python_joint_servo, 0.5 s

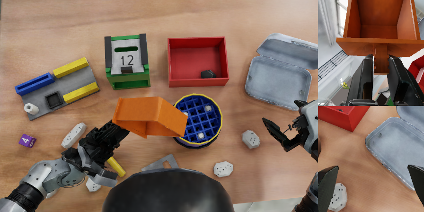R joints -7 -21 -42 -30 -15 51 82, 239 -270 92, 72 34 -60, 42 -91 -2, 82. L joints -14 65 -39 -6 29 -50 45, 218 76 171, 50 -76 42, -23 -58 -78, 15. Camera 113 16 689, 25 -1 -97, -4 -100 0
right.servo_j([-0.118, -0.372, -0.729, -0.519, -0.264, 0.882, 1.430])
right.gripper.move(0.082)
left.servo_j([-0.247, 1.139, -0.672, -0.098, 0.510, -0.864, 0.789])
left.gripper.move(0.015)

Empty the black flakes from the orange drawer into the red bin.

left.servo_j([-0.126, 1.092, -0.677, -0.005, 0.507, -0.970, 0.811])
left.gripper.move(0.000)
